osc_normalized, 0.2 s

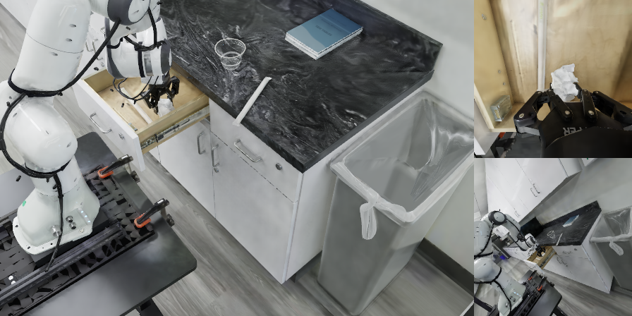R 435 244 -116, 0 0 -100, 100 4 0, 55. Camera -106 -845 1008, 40 51 -76, 79 -62 0

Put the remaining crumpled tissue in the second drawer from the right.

[0.000, 0.000, 0.000, 0.000, 0.000, 0.000, -1.00]
